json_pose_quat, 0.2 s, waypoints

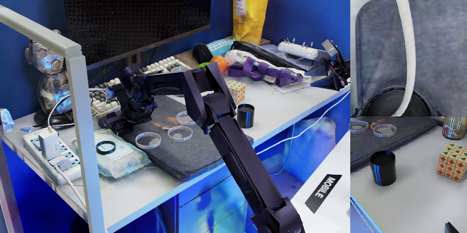R 225 -325 137, 75 58 -32, 60 -80 -2, 71. L 604 119 41, 59 -17 -79, -28 -96 0, 53. Camera -198 897 725, 53 -68 -51, -79 -62 0
{"right": {"position": [0.225, -0.325, 0.137], "rotation": [0.193, -0.772, -0.254, -0.550], "gripper": 0.071}, "left": {"position": [0.604, 0.119, 0.041], "rotation": [0.046, 0.936, -0.136, 0.321], "gripper": 0.053}}

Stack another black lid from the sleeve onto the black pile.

{"right": {"gripper": 0.072}, "left": {"position": [0.578, 0.109, 0.054], "rotation": [0.051, 0.932, -0.143, 0.328], "gripper": 0.041}}
